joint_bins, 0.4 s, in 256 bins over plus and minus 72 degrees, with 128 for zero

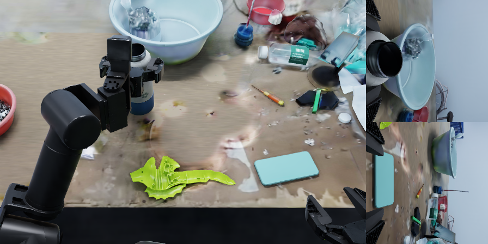R joints 28 -13 -55 -158 -44 57 25, 375 -346 119, 94 23 -25, 23 -97 -2, 82. L joints -56 15 -22 -99 61 62 45, 704 103 218, 95 -11 -30, -11 -99 0, 79. Camera 1 7 863, 60 -3 -80, -1 -100 3

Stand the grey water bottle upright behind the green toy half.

128 128 128 128 128 128 128 255 118 125 111 142 127 117 113 198
